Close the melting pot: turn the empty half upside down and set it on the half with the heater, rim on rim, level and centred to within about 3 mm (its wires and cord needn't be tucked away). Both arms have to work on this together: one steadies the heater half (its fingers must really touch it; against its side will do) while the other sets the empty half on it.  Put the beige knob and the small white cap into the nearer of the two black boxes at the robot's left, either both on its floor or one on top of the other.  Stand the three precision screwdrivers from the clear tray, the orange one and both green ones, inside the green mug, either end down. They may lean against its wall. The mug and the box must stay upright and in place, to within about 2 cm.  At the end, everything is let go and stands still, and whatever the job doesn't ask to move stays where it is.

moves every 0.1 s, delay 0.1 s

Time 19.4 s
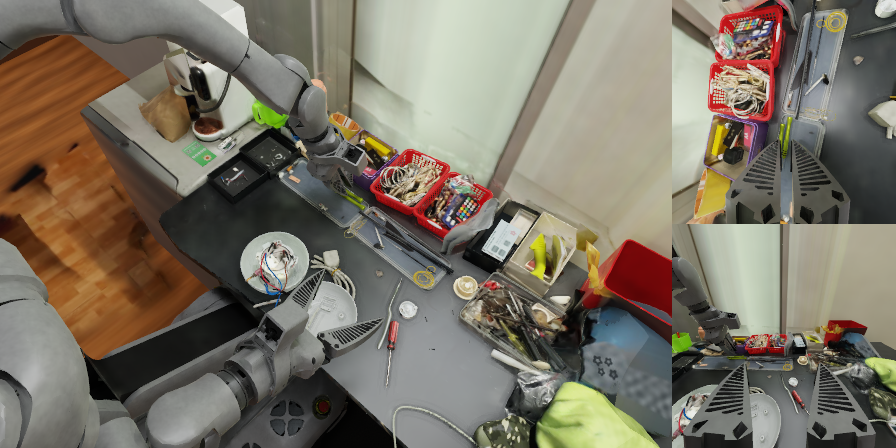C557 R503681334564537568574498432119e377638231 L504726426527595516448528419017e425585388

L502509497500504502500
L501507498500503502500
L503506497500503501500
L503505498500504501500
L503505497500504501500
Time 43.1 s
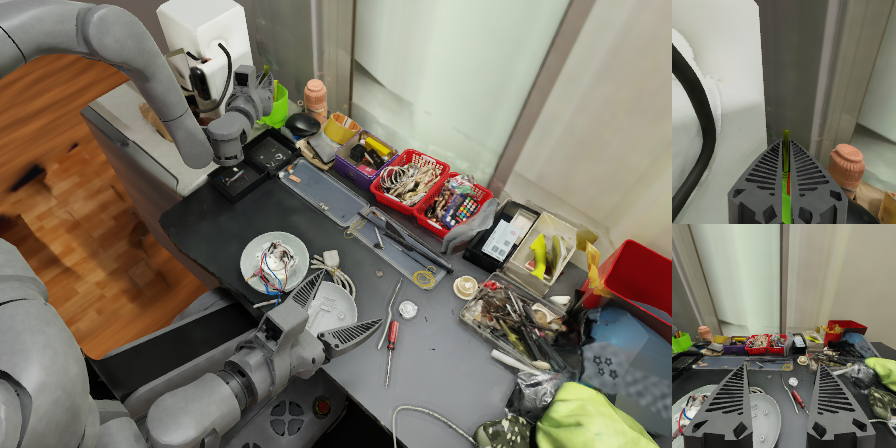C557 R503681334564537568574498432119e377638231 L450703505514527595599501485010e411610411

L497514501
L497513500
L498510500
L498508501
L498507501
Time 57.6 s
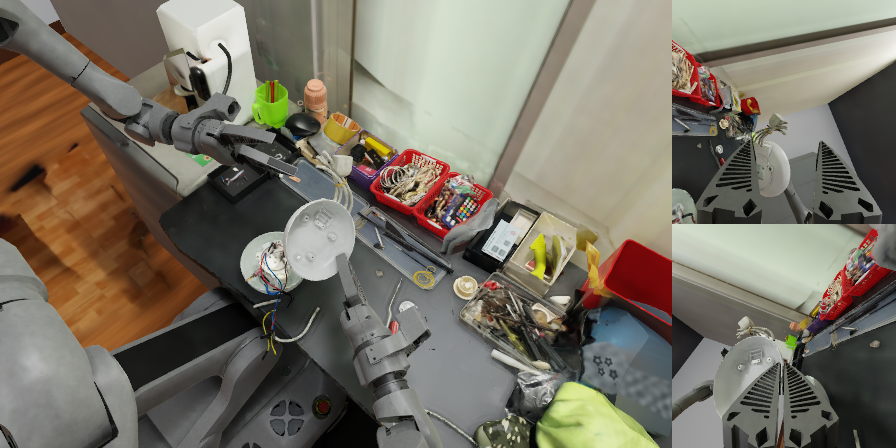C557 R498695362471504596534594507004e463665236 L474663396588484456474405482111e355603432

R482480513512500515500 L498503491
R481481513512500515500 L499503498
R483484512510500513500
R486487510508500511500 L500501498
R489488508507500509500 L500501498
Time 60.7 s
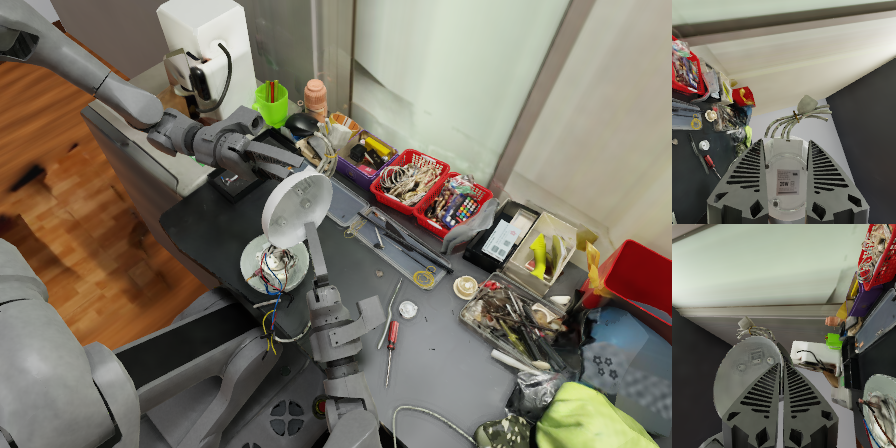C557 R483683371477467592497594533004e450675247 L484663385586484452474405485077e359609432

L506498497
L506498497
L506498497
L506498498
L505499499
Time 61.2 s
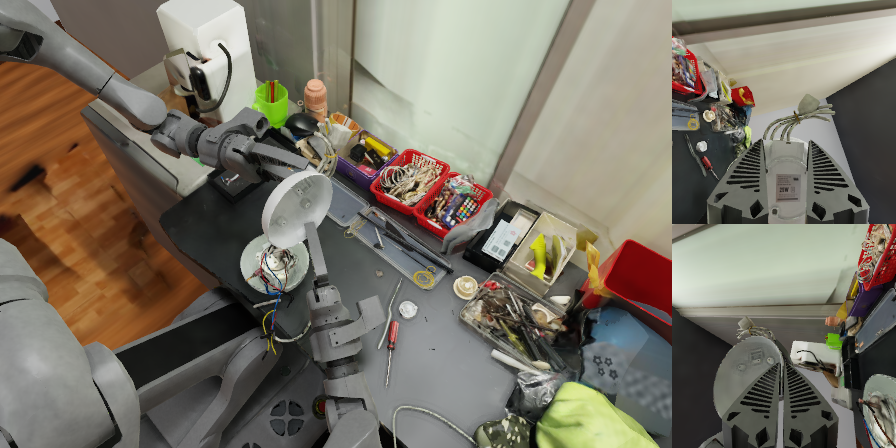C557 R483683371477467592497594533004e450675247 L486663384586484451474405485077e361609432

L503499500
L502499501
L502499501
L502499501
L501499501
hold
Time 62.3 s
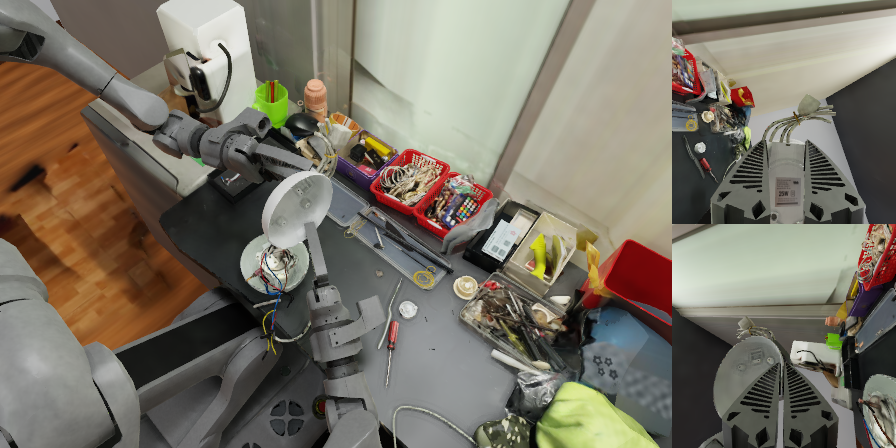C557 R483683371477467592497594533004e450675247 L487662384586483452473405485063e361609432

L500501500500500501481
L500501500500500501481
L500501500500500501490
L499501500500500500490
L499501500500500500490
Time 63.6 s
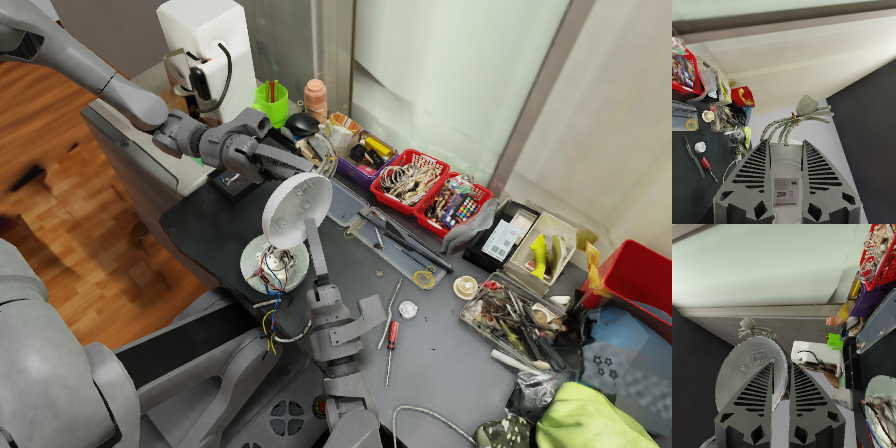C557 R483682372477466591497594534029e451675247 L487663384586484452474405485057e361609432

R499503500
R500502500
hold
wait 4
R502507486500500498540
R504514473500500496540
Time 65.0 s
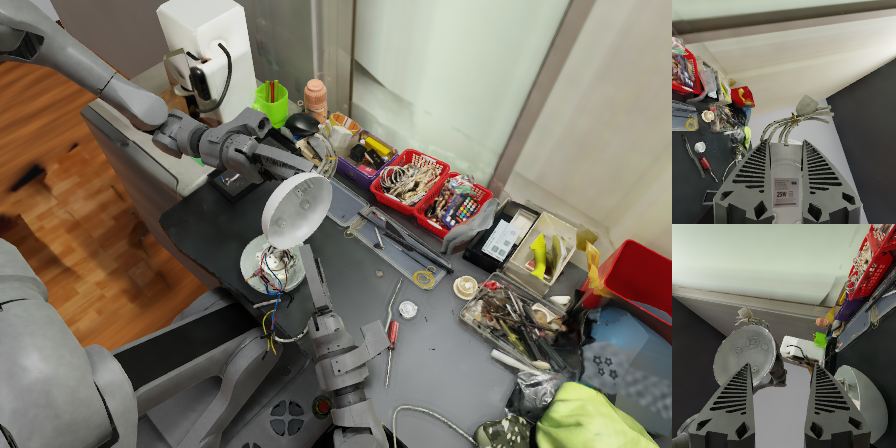C557 R482694361471477593519594529115e451672240 L487664383586488450476404483057e360606432

R489518499497500480505 L500498497515506510490
R490519499497500480500 L500497497515506510490
R490518498497500480500 L499497497514506510490
R490518498497500480500 L498498496514507510490
R489518498497500480500 L498499496515507510490
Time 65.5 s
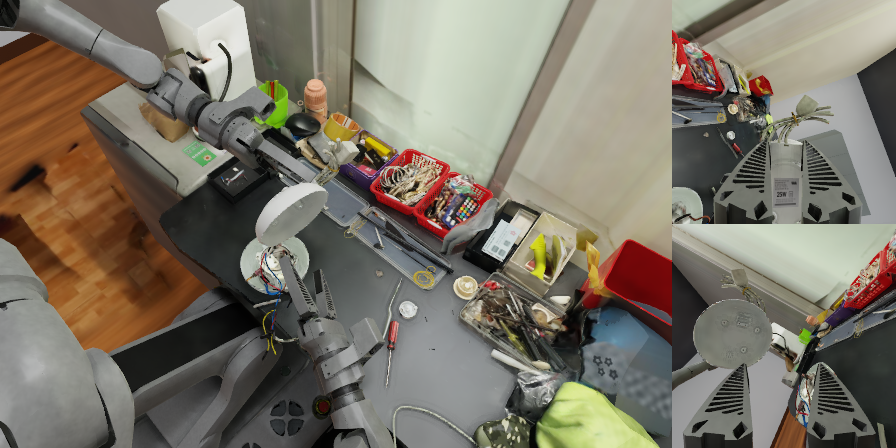C557 R478702360466492594547585524119e449669235 L487665382581514443490408463057e357593432

R489517498497500480500e494490482 L499499495515507510490e497475496
R489517497497500480500e494489482 L498500494515507510490e500476496
R488518496497500480500 L496502494515506511490
R489517496497500481500 L497500494515507511490
R490515497498500481500 L499497494515507510490
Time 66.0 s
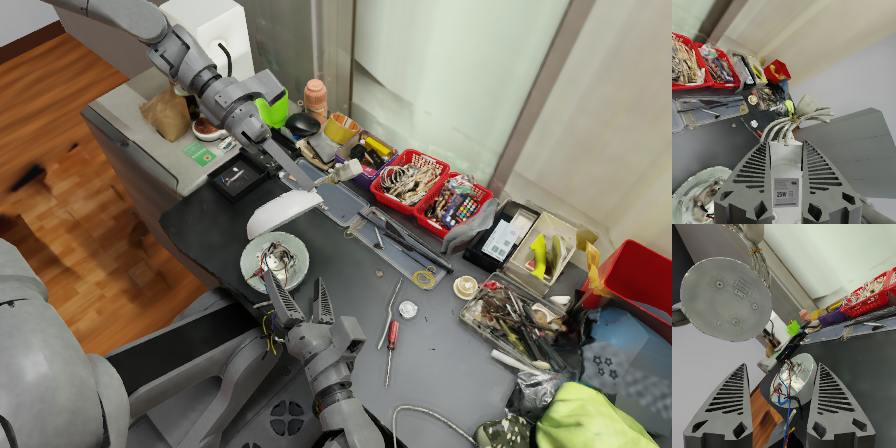C557 R474712359467510594574565519119e445665228 L485667381569544442501420441057e358580430

R490514496498500480500 L499499495515507511490
R490513496498500480500 L499500495515507511490
R490513496498500481500 L499500495515507510490e525475487
R490513496498500481500 L498501495515507510490e526476485
R491512496498500480500 L496502495515507511490
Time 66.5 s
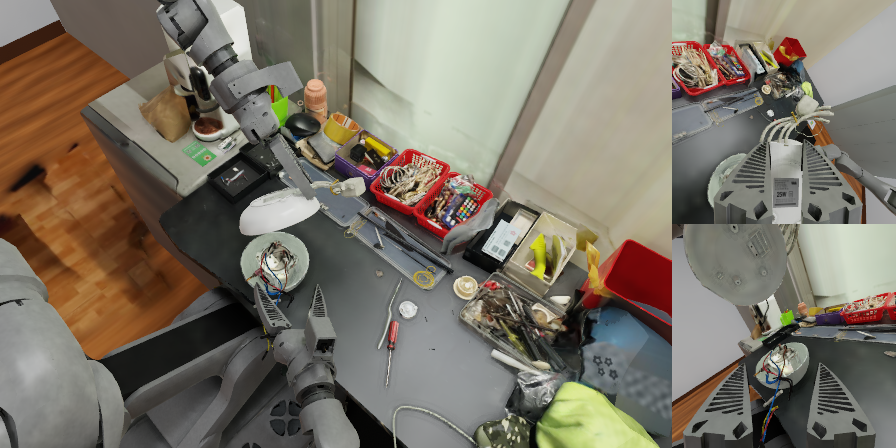C557 R470720357474525593592536516119e440661222 L485668379553569450507438422057e369566424

R490512496498500480500 L497502495516507511490
R490512498498500481500 L498501495516507511490
R488513500498500482500 L497501495515507511490
R488514514499499488500 L497502496514506509490e529485475
R489513527501499495500 L497505496512505507490
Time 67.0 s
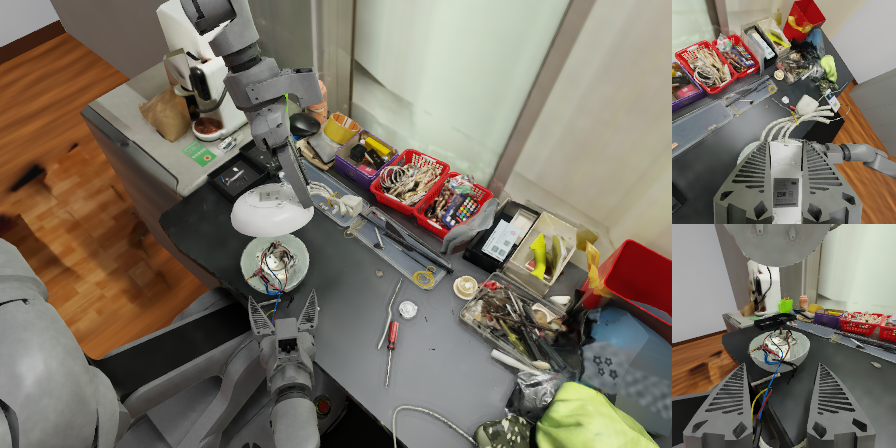C557 R467728356485537592599505515119e434658218 L484669378534588466508462408057e385554413

R496512535501500496500 L496507496511504506490
R500507525501500497500 L497504497507503504490
R502500512 L495512499511503502490
R501499504 L493520500514502502490
R499499502 L494516496511502501490
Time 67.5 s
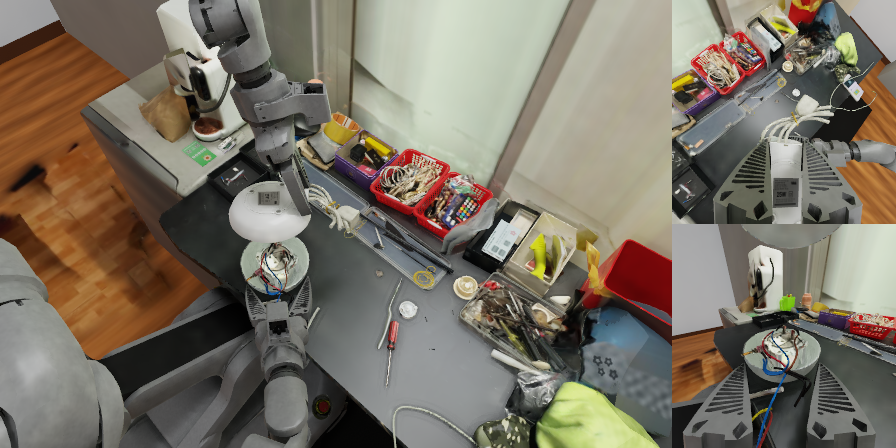C557 R465732366486537592599500515119e433663223 L482674378526595482505480402057e393550405

R498499502 L496513498508501500490
R499499501 L496513500507501499490
L496512499506501499490
L496510500505500499490
L497508501504500499490e501503503
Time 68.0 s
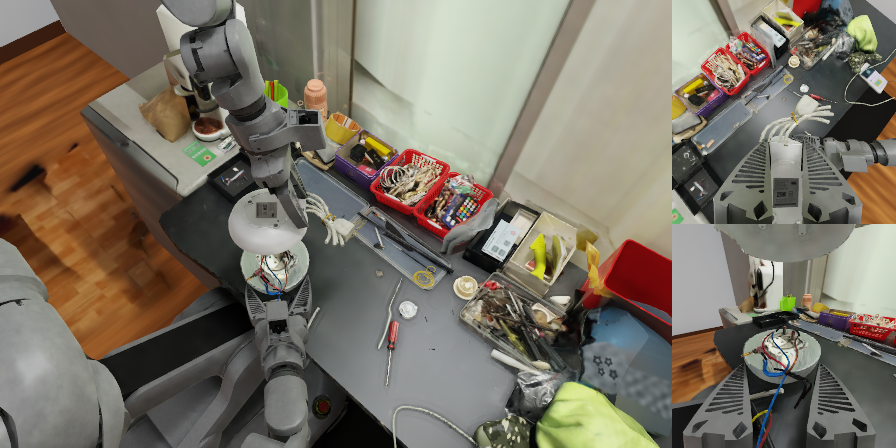C557 R465732366486537592599500515119e433664223 L481680377527596494504493400056e395549401

L497506501503500500490e501504504
L498506500503501500490
L498506499503501499490
L498506498503500499490
L498505500
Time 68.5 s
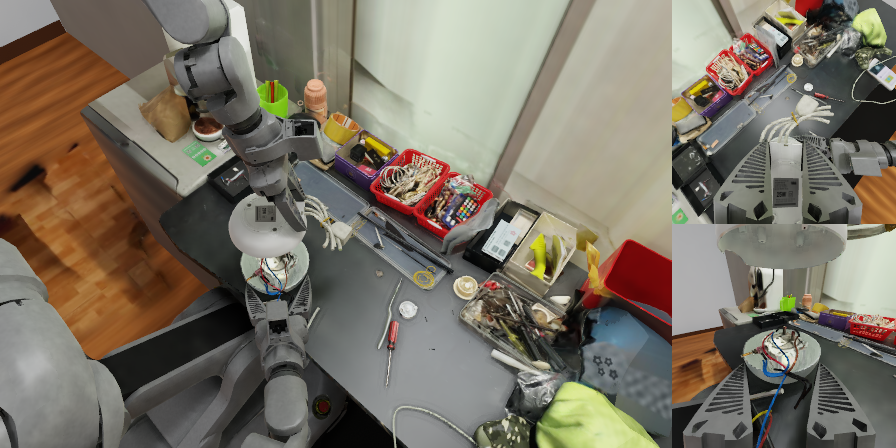C557 R465732366486536592599500515119e433664223 L480683377528596499503498400056e396550401

L498503500
L497502500
L498502500
L498501500
hold
hold
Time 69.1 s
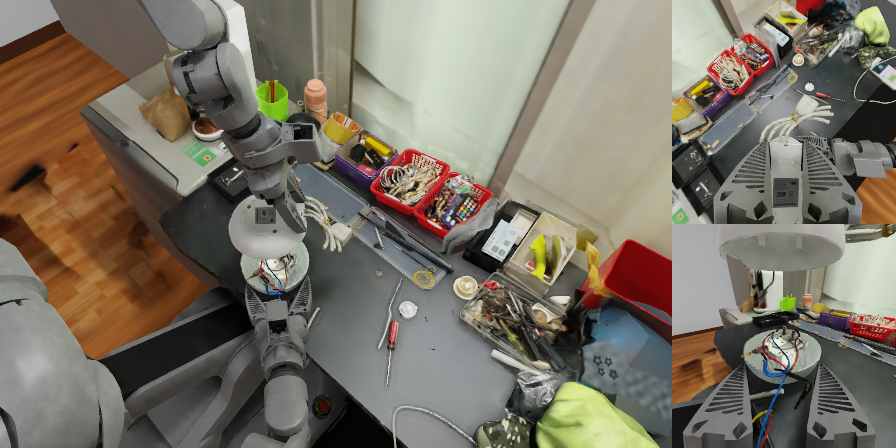C557 R464732366486536592599500515119e433664223 L480684377528596500503499400056e396550401

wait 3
R500500500500500500495
R500500500500500500495
R500500500500500500495
R500500500500500500495
R500500500500500500495
R500500500500500500495
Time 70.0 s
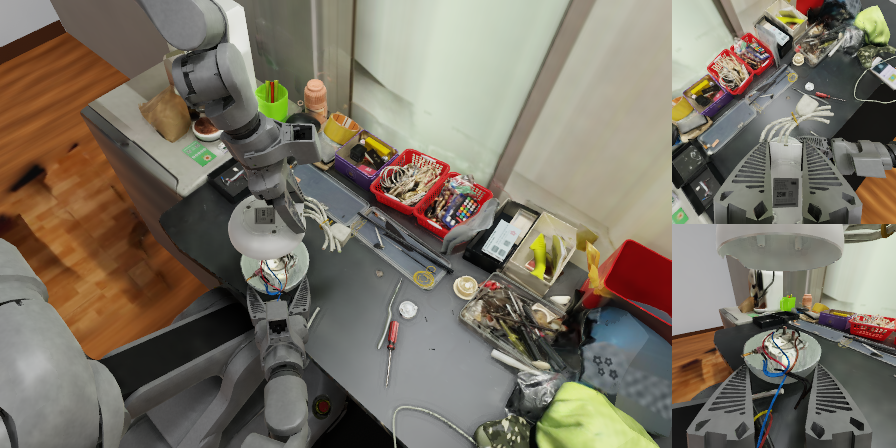C557 R464732366486536592599500515109e433664223 L480684377528596500504499400056e396550401

R500500500500500500495
R500500500500500500495
R500500500500500500495
hold
hold
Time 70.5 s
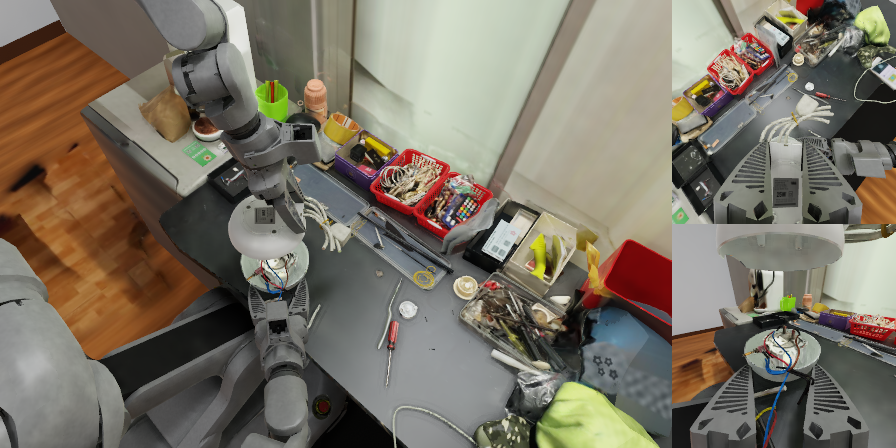C557 R464732366486537592599500515101e433664223 L480684377528596500504499400056e396550401

hold
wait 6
L500515501
L499530502
L498535501
L499535499
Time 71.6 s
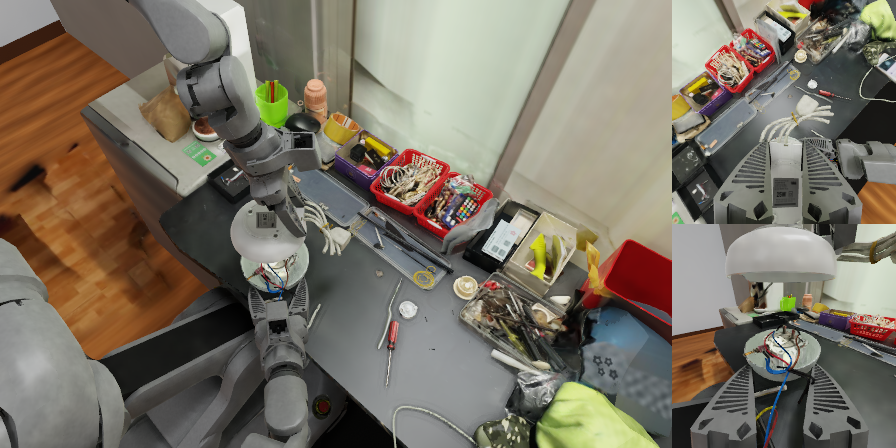C557 R464732366486537592599500515101e433664223 L479693379528596501504500400056e399554403

L500535498
L500532497e510527512
L501520498e506520510
L501517499
L502516500
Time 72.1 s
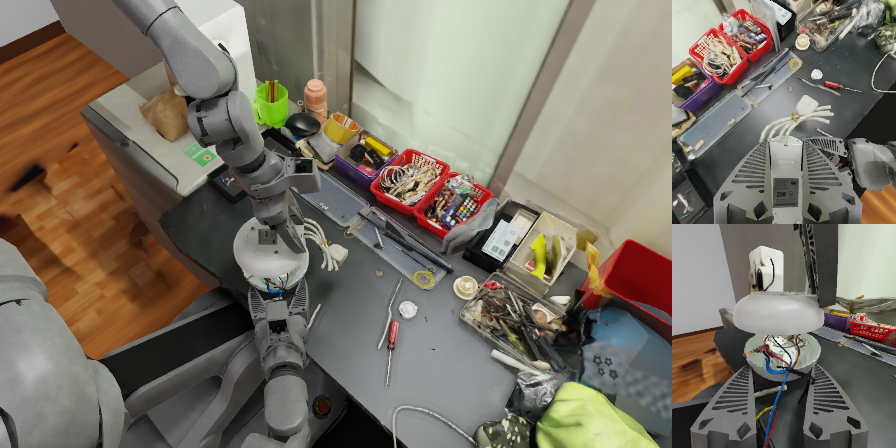C557 R464732366486537592599500515101e433664223 L479706378528596500503499400056e404564406

L501516500
L501513500
L502511500
L502509499
L502507499
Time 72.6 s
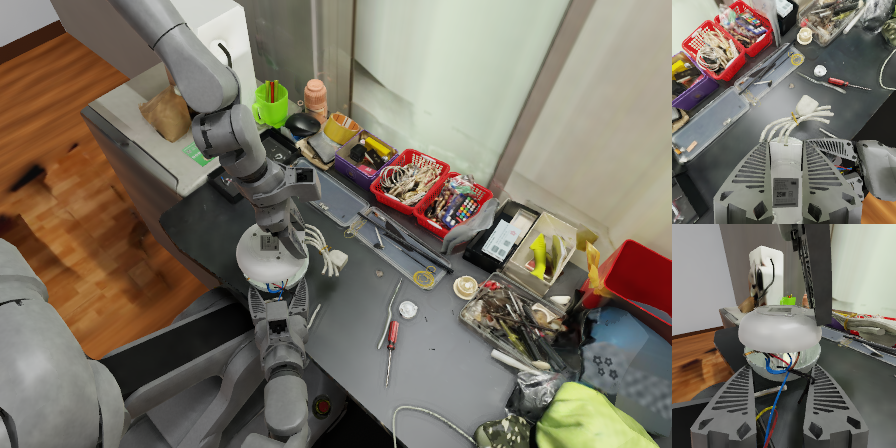C557 R464732366486537592599500515101e433664223 L479712378528596501504499400056e406568407

L502506499
L502506499
L502506499
L501506500
L502503500
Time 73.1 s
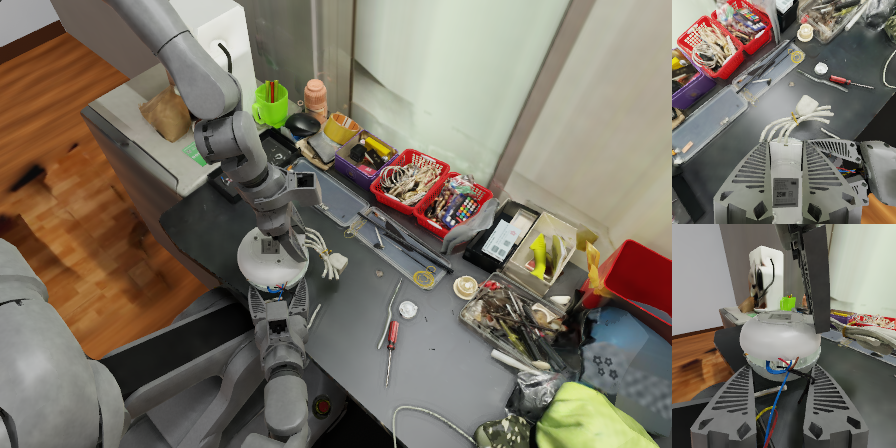C557 R464732366486537592599500515101e433664223 L479714378528596501504499400056e407570407

L502501499
L502500499
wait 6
L502501499
L503503498
L504503497
R500500501 L503503498
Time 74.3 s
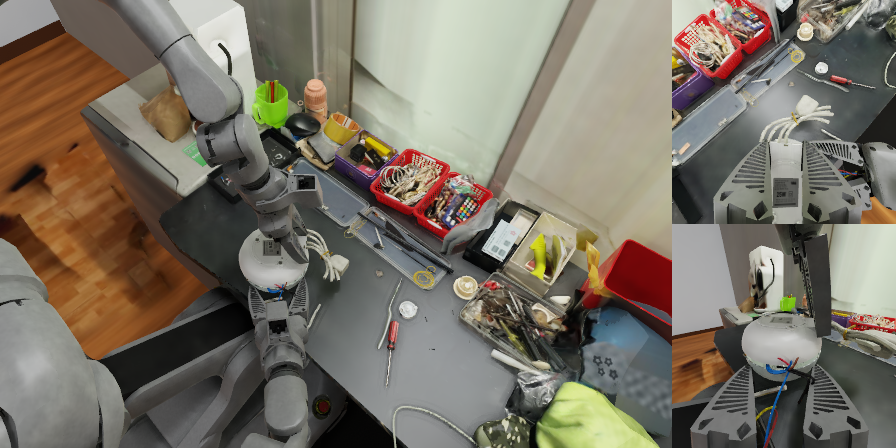C557 R464732366486537592599500515101e433664223 L480716378528596500504499400056e407571407

L501503499
L500504500
L500504500
L499504501
L499503501
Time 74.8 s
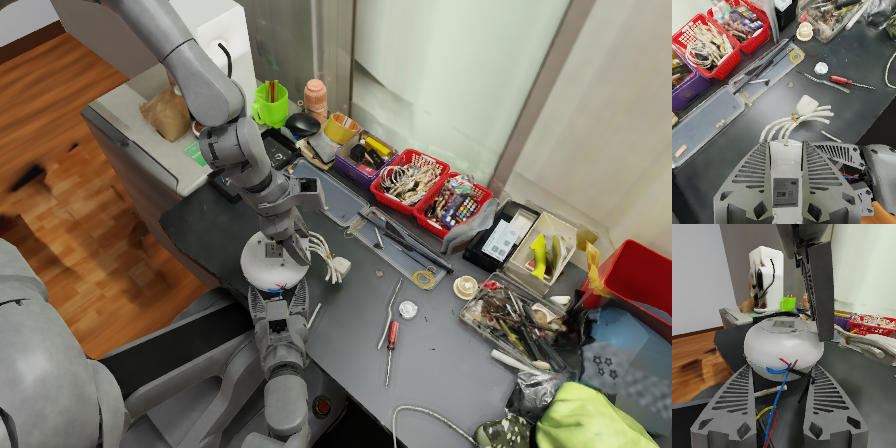C557 R464732366486536592599500515101e434664223 L480717378528596500504499400056e408572407

L499503501
L499502500
L499502500
R500500501 L499502501
L499502501
L498502501
L500500500
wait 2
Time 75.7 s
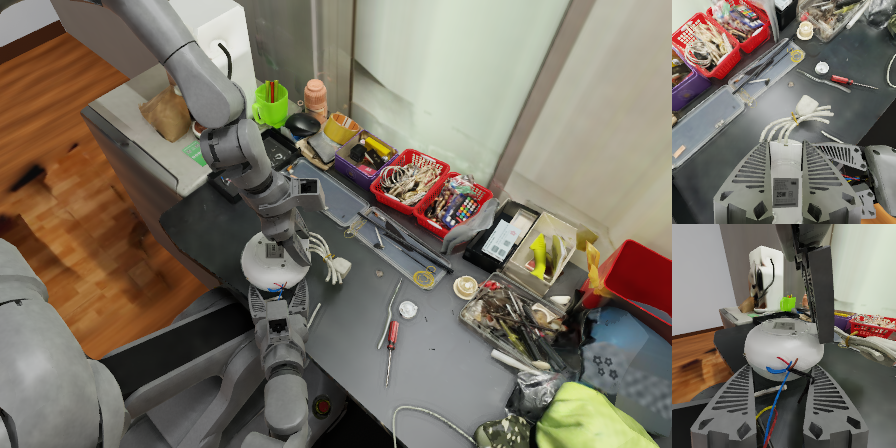C557 R464732367486536592599500515100e434664224 L481718378528596500504499400056e408573407

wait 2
L499499500
L499498500
L497498500
L497498501
L498500501
L499501502
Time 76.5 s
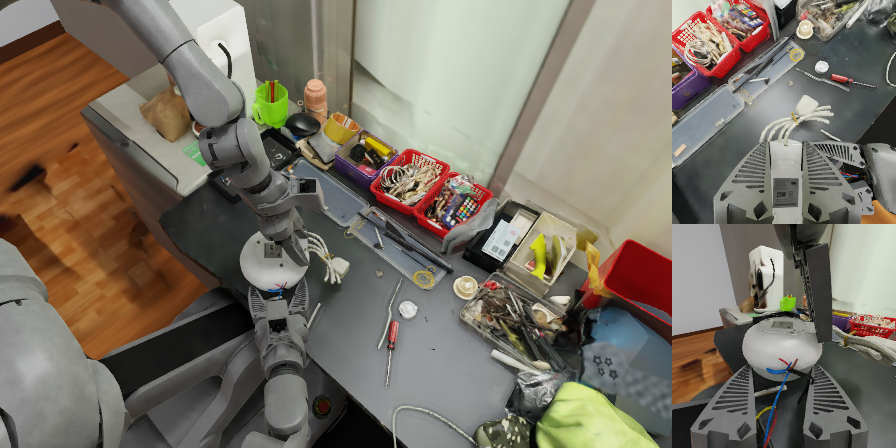C557 R464732367486537592599500515100e434664224 L480718378528596500503499400056e408572407

L500501502
L500501502
L501501501
L501502501
L501502501
L501501501
L500500500
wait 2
L499499501
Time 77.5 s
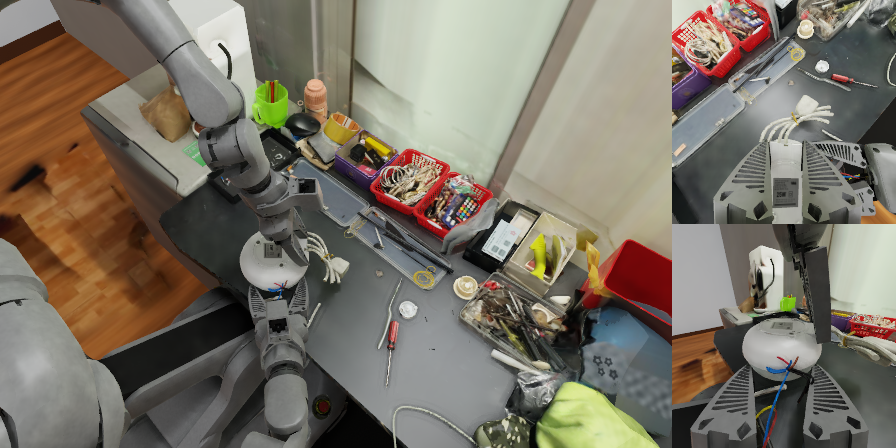C557 R464732367486536592599500515100e434664224 L480718378528596500504499400056e408572407

L499498501
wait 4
L500499501
L500498501
L501499502
L501499503
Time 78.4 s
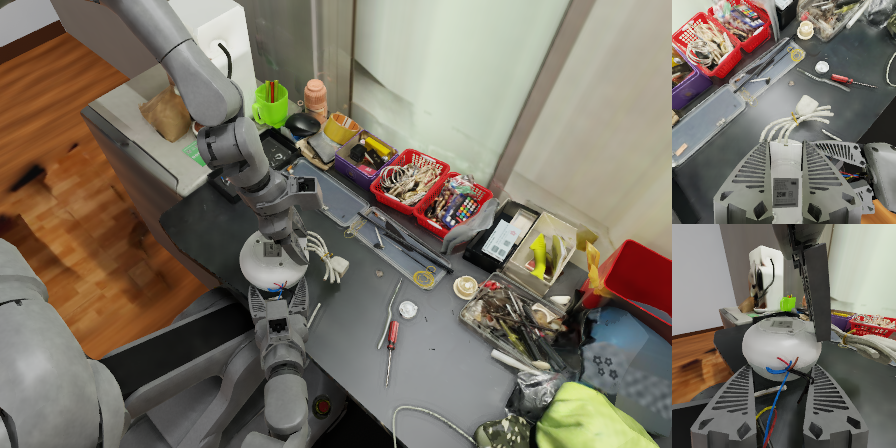C557 R464732367486536592599500515100e434664224 L480717378528596500504499400056e408572407

L501500502
R500500501 L501501501
L500502501
L500502500
L500502500
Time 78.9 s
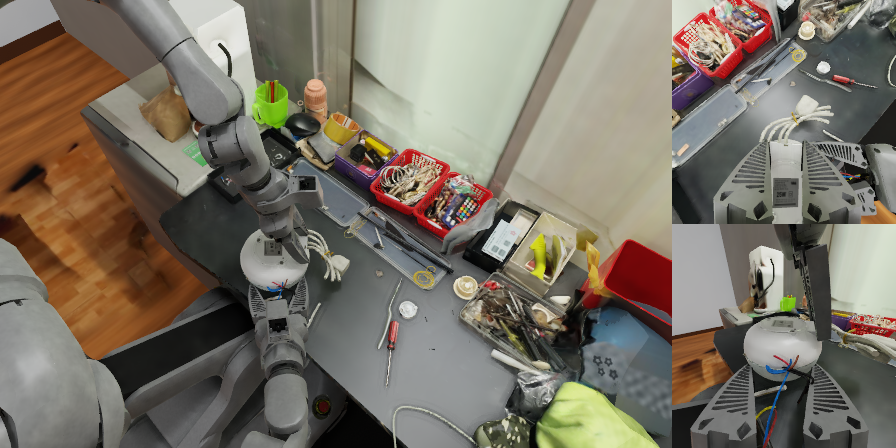C557 R464732367486536592599500515100e434664224 L480717379528596500504499400056e408572407

hold
L500502500
L500502500
L500502499
L501502499
L501502500
L501502500
L500502499
L500500500
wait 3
L500500500500500500520
L500500500500500500520
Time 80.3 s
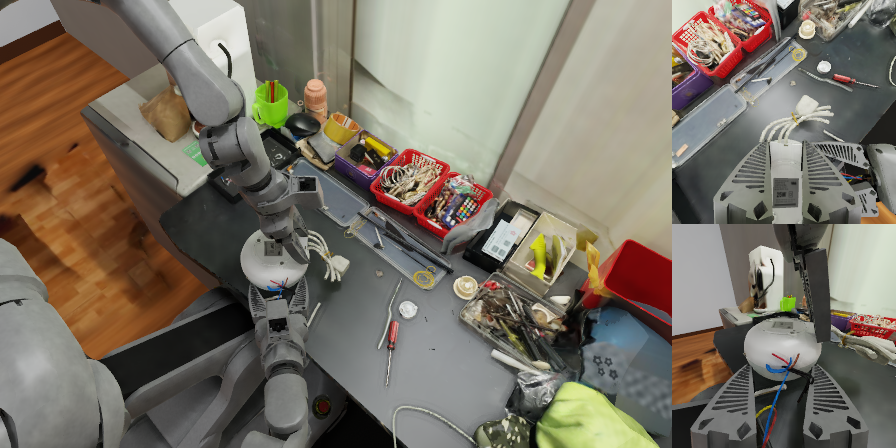C557 R464732367486536592599500515100e434664224 L480718379528596500504499400060e408572408

L500500500500500500515
hold
hold
hold
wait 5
L500500500500500500490
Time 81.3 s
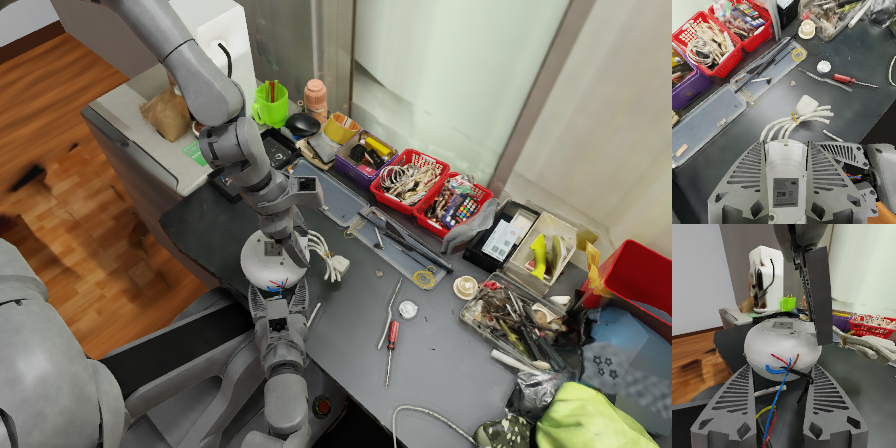C557 R464732367486536592599500515100e434664224 L480718379528596500504499400074e408572408

L500500500500500500490
L500500500500500500481
L500500500500500500481
L500500500500500500481
L500500500500500500481
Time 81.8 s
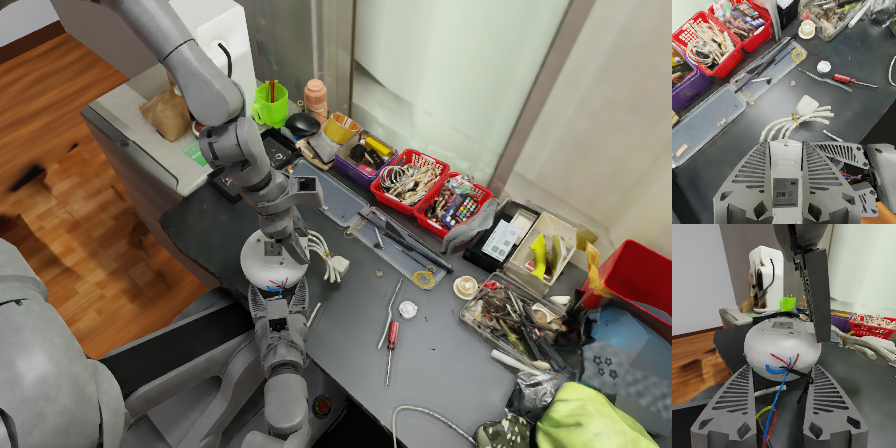C557 R464732367486536592599500515100e434664224 L480718379528596500504499400056e408572408

L500500500500500500490
L500500500500500500490
L500500500500500500490
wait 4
R500500501
hold
R500500502
hold
hold
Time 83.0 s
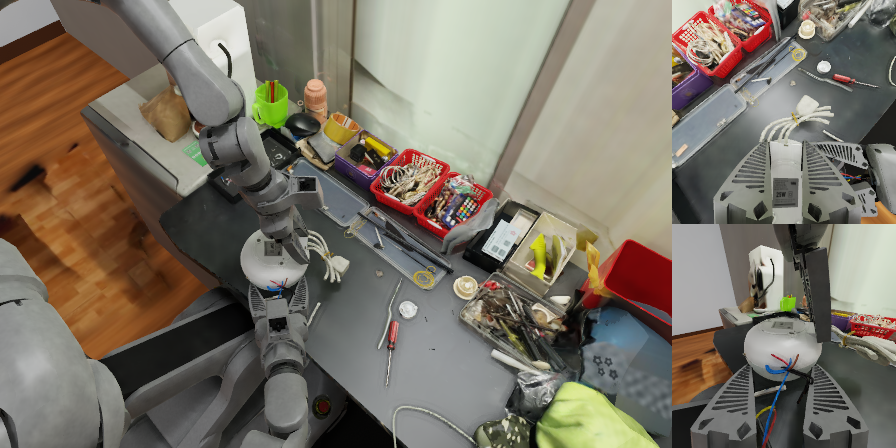C557 R464732367486537592599500515100e434664224 L480718379528596500504499400056e408572408

hold
hold
L500500500500500500520
L500500500500500500520
L500500500500500500515
hold
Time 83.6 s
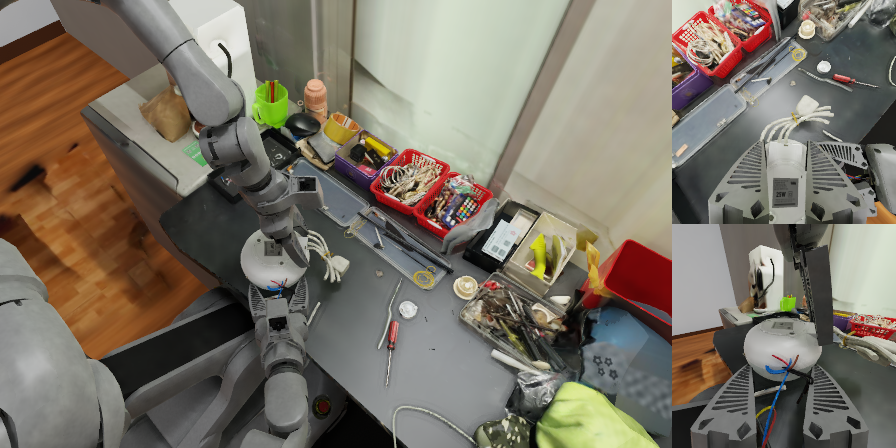C557 R464732368486537592599500515100e434664224 L480718379528596500504499400073e408572408

hold
hold
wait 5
R502494487500500500495 L496486500
R505489474500500500495 L492471500
R501491475500500501495 L494473500
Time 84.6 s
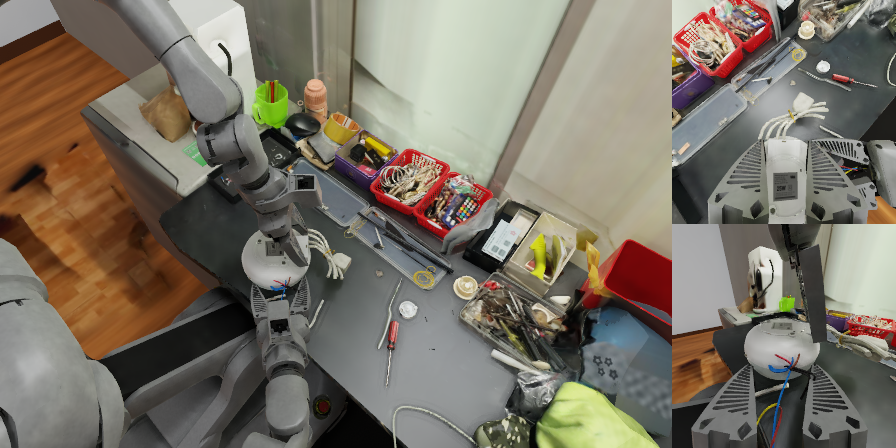C557 R466730365487536592599499515096e434663222 L478715379528596500504499400074e406570408

R504493478499500500495 L490475506502500501500
R514488478498500500495 L482474510502500504500
R517487477498500500495 L481470513503501504500e481481503
R522495482496501499495 L480474517504501505500e483484502
R528500488496502499495 L476479520504501507500
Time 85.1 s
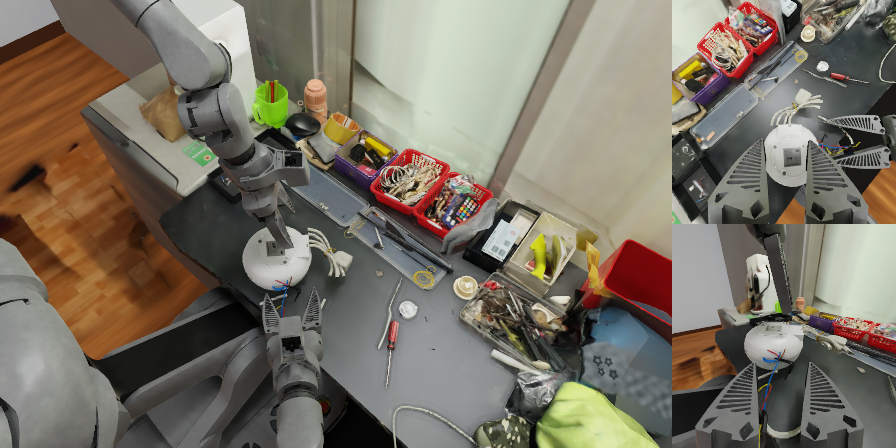C557 R474725355489538592599498513086e435656216 L471702383523597503503503400074e399560408

R531501491496502499495 L476480522504501507500
R520501494497502499495 L486487515503500504500
R522500495497502499495 L485487515503500504500
R530500494497502499495 L478484518504500506500
R536500493496503498495 L475480522505500506500
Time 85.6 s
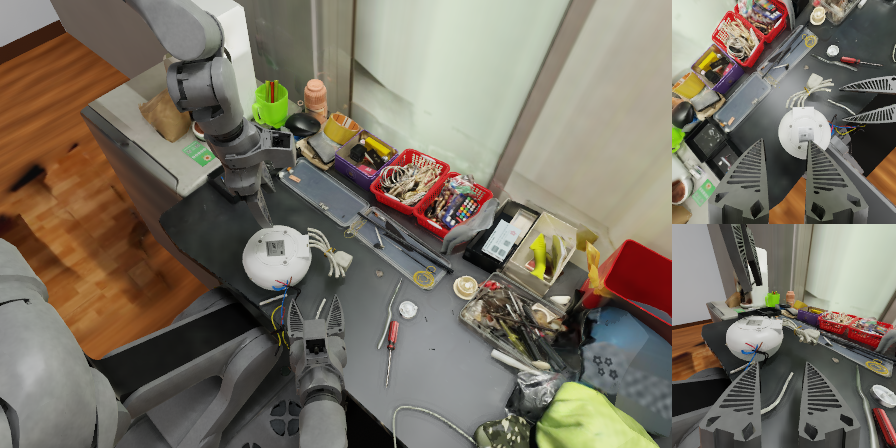C557 R487725351493544590600496509076e440655215 L461695391513599509501509400074e394554407

R523500496497502499495 L485486515503500503500e491494501
R523500496497503499495 L484486514503500502500e487494504
R531501495496504499495 L478484515503500503500
R538501495495505500495 L475480518503500503500
R525500497497503500495 L484486512
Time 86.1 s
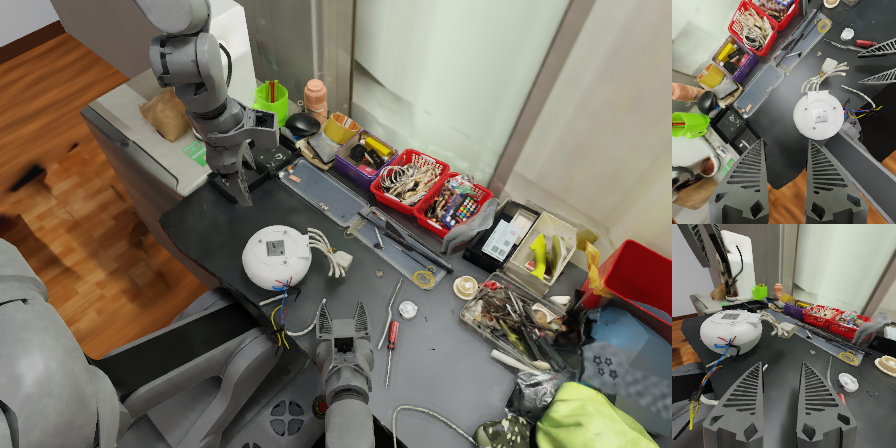C557 R501725349499550587600495504066e445655217 L451687400507599515500515401074e388549406

R525500497496505500495e506503505 L484485511502500500500
R531502496494507501495 L477482514
R537501498494508501495 L474478518502499499500
R524500499497505500495 L485485512
R522500500496506501495 L486485512502499497500
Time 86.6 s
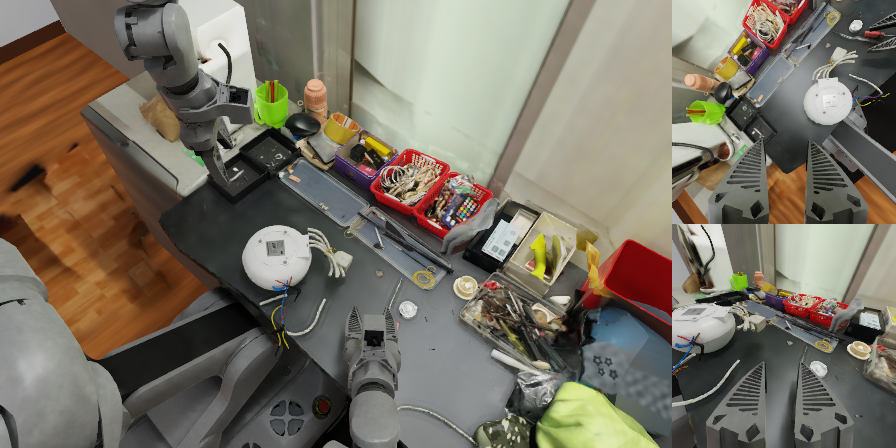C557 R516727347507557582600496494055e450656220 L441679406507598518500518402074e375544408

R527503499494509503495 L479481515502499496500
R531501500494510502500 L475476516502499495500
R520499501497506501500 L485484510501499496500
R517500501496505502500 L486484510501499495500
R521504501494508503500 L480480514501499494500e449502498
